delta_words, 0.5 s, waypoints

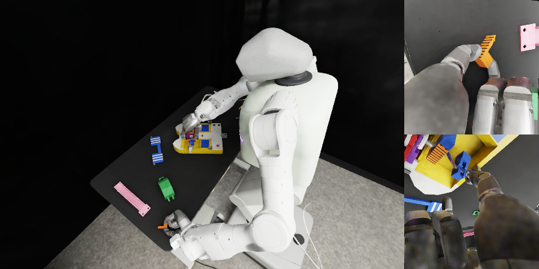R -74 828 730, -7 100 1, 100 7 -1, 47, tips -51 -69 199, -48 -126 200, -24 -79 96, -4 -83 91, 16 -88 80. L -172 923 257, -87 49 -2, -9 -13 99, 19, tips -42 81 195, -42 108 195, -25 76 100, -5 79 94, 14 83 85. Camera 935, 0 74 67, 100 0 0

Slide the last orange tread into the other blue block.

R right 0 tipaway 0 open 3t500499500i500501500r500500500l500500500 L up 23 tipaway 0 close 15r500500500
